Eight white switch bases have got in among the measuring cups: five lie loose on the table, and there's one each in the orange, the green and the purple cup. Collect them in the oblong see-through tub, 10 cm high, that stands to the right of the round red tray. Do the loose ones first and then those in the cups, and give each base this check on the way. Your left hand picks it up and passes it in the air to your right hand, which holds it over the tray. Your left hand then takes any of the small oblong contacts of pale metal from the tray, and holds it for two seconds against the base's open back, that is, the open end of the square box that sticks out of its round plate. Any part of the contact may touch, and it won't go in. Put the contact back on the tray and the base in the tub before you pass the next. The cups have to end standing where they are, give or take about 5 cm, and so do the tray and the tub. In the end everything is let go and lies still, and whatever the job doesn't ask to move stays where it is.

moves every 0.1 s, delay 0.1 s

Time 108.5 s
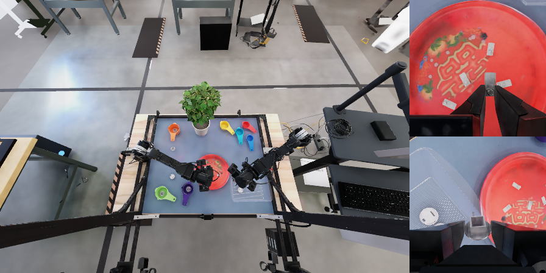C564 R546725281467594495423476559032 L505734290547587515508513401008

R514503496507490494490 L493512502498511507494
R514503496507490494490 L492513502498510507494
R515503496507490494490 L492512501498510506494
R515503496507490494490 L493512501497510506494
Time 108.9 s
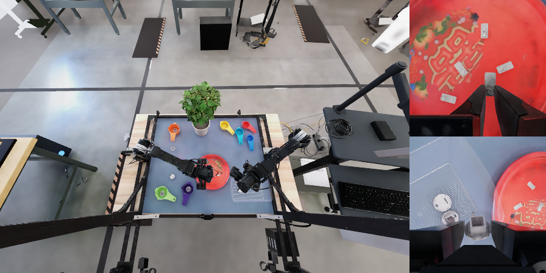C564 R551726279476597500414478545032 L502739291539592505492509401008

R515503496506490494490 L492513502497509506494
R514503496506490494490 L493512501498509505494
R514505496505491494490 L493513501498508504494
R514507496505491494490 L493513501498508504494
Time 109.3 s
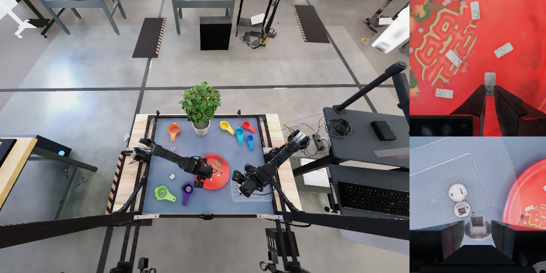C564 R556727278482598505408481533032 L499743292533594499482505402008

R513507496505490494490 L493514501498507504494
R510506498504492495490 L495510501498505503494
R509508498503493495490 L497508501499503502494
R509510498503493495490 L499507501
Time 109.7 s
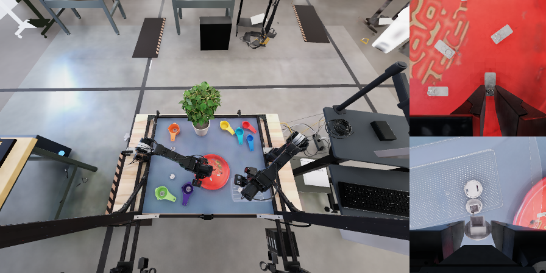C564 R561729276489599509403487520032 L497748292528596493473501404008

R511512497504492494490 L499509500
R508510499504493495490 L499507500
R506511499503494496490 L500504499
R505513499502494495490 L500502500
